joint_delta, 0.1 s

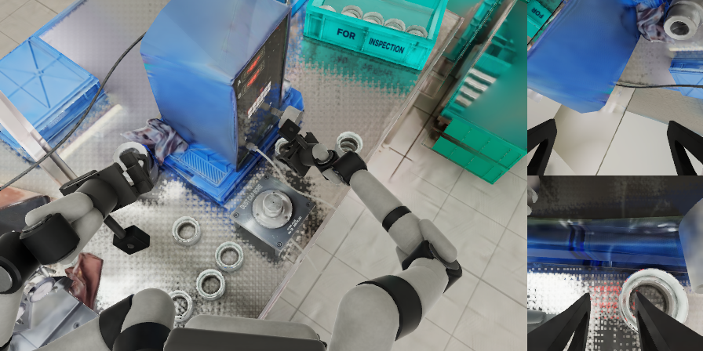R joints -38 34 -49 -88 30 25 -29, 546 -38 70, 36 66 -66, 88 -47 1, 36. L joints 41 74 126 -140 31 -35 -91, 281 238 446, 78 -4 -62, -29 86 -42, 89. Camera -38 -20 1115, 44 3 -90, 7 -100 1

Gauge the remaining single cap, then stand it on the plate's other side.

R507485506512503505517502
